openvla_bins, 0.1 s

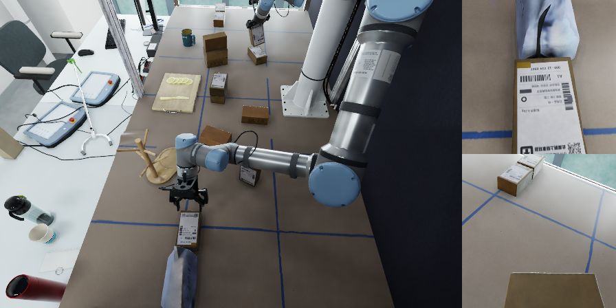R 160 -832 1531, -9 -10 99, 92 -38 5, 85. L -168 230 962, -3 89 45, -100 -4 2, 87. Camera 1003, 1 -57 -82

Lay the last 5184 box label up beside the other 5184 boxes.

122 122 126 119 135 121 130 128 128 128 128 128 128 255
